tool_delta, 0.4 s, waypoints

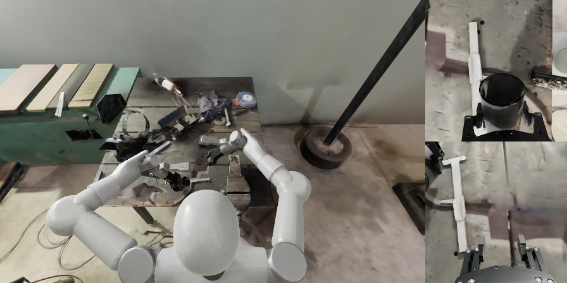R -43 988 643, -64 77 3, 5 0 100, 47. L -196 1014 507, 45 89 4, 7 0 -100, 55. Camera 1081, -1 79 62, 100 2 0

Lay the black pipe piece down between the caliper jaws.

R500500500500500500501 L497499498501535499459
